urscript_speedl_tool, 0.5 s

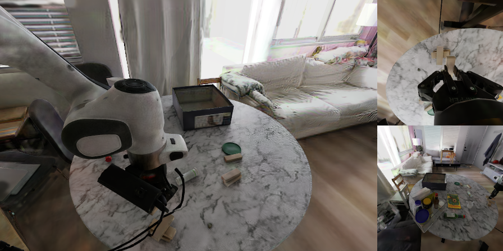R -84 470 306, 2 100 -1, -87 2 50, 25. Camera 573, 0 57 82, 100 -1 0

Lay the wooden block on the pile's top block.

speedl(in_tool([0.020, -0.021, 0.012, -0.01, -0.20, 0.04]), a=5)
rq_move(255)
